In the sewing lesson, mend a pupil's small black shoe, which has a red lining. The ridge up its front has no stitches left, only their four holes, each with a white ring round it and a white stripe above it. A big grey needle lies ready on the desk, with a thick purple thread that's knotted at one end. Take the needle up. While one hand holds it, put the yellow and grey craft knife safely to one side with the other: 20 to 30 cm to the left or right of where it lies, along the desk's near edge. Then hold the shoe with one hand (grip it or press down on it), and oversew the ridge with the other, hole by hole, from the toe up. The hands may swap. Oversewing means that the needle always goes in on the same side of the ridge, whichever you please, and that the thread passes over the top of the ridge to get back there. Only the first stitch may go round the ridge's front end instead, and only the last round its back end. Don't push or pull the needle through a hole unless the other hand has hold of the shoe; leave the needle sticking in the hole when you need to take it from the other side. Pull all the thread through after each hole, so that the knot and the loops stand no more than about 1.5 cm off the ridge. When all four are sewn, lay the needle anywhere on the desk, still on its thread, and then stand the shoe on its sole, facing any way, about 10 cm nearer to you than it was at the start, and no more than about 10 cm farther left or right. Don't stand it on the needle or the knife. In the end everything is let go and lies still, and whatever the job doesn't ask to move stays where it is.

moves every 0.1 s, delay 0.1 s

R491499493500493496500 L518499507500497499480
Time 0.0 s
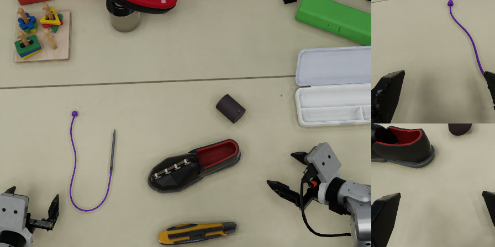C570 R541722312429549550566523571082e569694245 L421722300511550586598506484082e436697221

R482497486501486491500 L536498514499495497480
R474496480501480488493 L551498518498494496469
R473497478500480487493 L554498518498494496479
R473498477500480487492 L554500517497494496472
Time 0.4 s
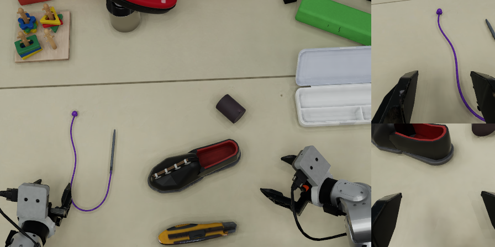C570 R534721306427556538554515583076e571692245 L434721306507550586600502491044e441701225

R473496478501480487495 L553501516497494497482
R473496479501479487494 L544505513497496498486
R474497479500479487500 L537508509498499499495
R475498478500480487494 L528510508
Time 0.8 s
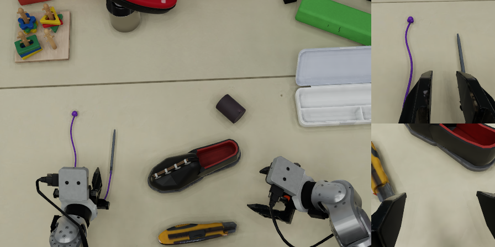C570 R524719298429568519530505595068e572688249 L450722313503552586600498497022e449707232

R476499477500480487495 L526510508
R476499477500480487493 L518506506
R476499478500481486500 L511502503
R477500477499481486494 L507499502
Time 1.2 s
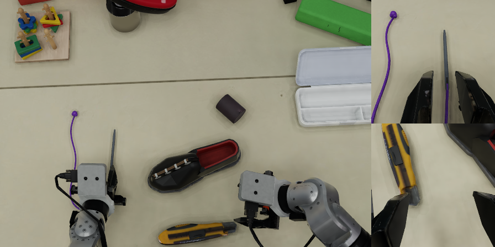C570 R516717291436576506509501600061e571686256 L454725314503553585600499497022e452708233

R477500477499481486500 L506498502
R477505477499485489500 L506499502
R477509477499490492500 L506498502
R487509485499496495500 L504498501
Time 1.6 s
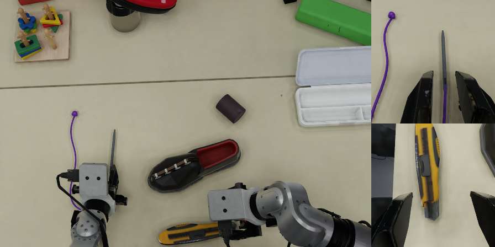C570 R507717283446584493489501599058e566684263 L455725314504552585600499497022e452708233

R495504495 L502499501
R501501502
R500500503
R500500503
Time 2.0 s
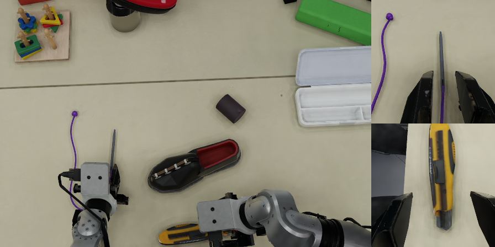C570 R506719281448585492488502599058e564685265 L455725314504552585600499496022e452708234

R500500503
R499499502
hold
hold
